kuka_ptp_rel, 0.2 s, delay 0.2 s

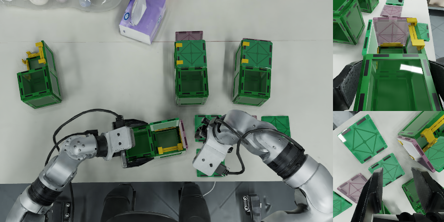R joints -73 -70 60 -17 4 -15 77, 240 -108 103, -1 23 -97, 44 87 21, 37. L joints -17 47 -16 -29 -26 34 -48, 234 32 79, 21 -86 -47, -97 -23 -1, 81. Camera 123 -20 860, 24 1 -97, 4 -100 0

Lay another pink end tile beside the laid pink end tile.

R: PTP_REL {A1 -4.71, A2 5.66, A3 3.35, A4 0.65, A5 -5.52, A6 -5.72, A7 0.17}
R: GRIP(36.5)
L: PTP_REL {A1 -0.24, A2 0.07, A3 -0.12, A4 0.35, A5 0.06, A6 -0.29, A7 -0.41}
L: GRIP(66.2)
